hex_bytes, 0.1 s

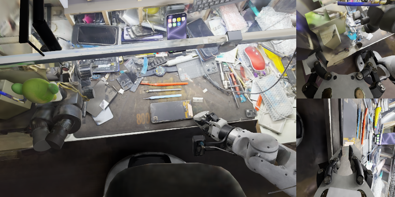R 185 806 115, -62 61 50, -9 -68 73, 20. L -451 566 30, 25 60 76, 95 0 -31, 120. Camera 836, 0 97 23, 100 0 0

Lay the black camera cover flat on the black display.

78E8417BA88575A821A29800800800800800800000
